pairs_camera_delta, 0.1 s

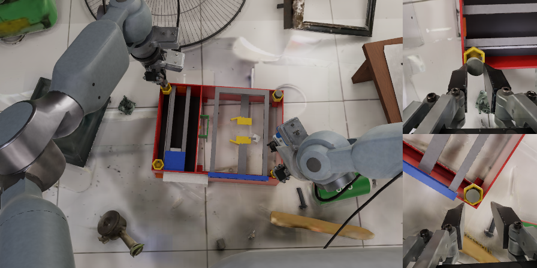R 200 89 1059, -6 16 98, 86 -49 14, 30. L -100 -139 1142, 16 31 94, -9 95 -30, 17. Camera 1183, 0 -30 -96

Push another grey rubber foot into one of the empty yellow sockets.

R: position x=+0 y=+0 z=+0 rotation rx=+0.1 ry=-0.1 rz=+0.0 grip=+1 | L: position x=+3 y=+0 z=-3 rotation rx=-2.0 ry=+1.5 rz=+4.9 grip=-17
